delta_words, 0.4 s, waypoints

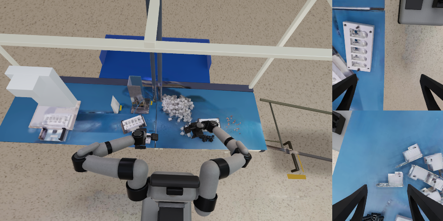R 214 1309 513, -34 93 -14, -34 1 94, 57. L -140 1189 411, -3 100 0, 0 0 -100, 89. Camera 1352, 2 88 48, 100 -2 0

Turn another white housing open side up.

R left 1 down 27 tipaway 0 open 1 L right 0
